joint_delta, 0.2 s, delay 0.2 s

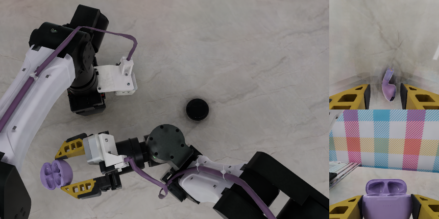R joints 44 136 67 78 -56 6, 278 157 132, -17 98 9, 98 17 3, 49. L joints -23 143 123 -70 0 60, 446 126 18, -1 1 -100, -99 -14 1, 31. Camera 180 -3 780, 28 -3 -96, -10 -100 0

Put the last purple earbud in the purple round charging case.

R501506494484496500459 L507482513498544520501
